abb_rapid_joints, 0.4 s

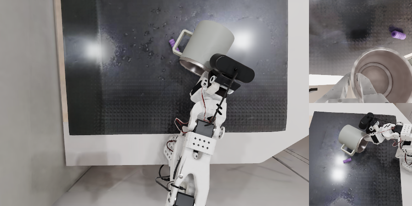R joints 19 -58 75 27 75, 183 -56 79, 69 -22 -69, 50 83 24, 7. Camera 150 31 563, -8 8 -99, -3 -100 -8
MoveAbsJ [18.5,-57.7,75.1,27.3,74.7], vmax, fine, tool0;
g_MoveTo 6.5;

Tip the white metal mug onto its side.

MoveAbsJ [28.4,-50.9,76.8,18.5,95.2], vmax, fine, tool0;
g_MoveTo 0.0;
